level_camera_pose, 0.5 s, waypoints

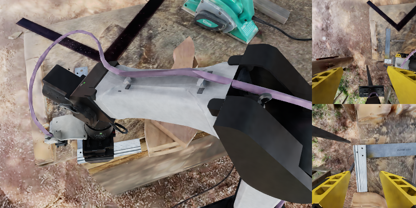R -132 531 192, -23 97 0, -16 -4 99, 64. L -359 287 141, -15 88 46, 95 1 30, 94. Camera 595, 1 87 48, 100 -1 0
R467633298477597500484496599064 L410572285485588546595501530094

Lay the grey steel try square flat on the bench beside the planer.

R468635296480598497481499598064
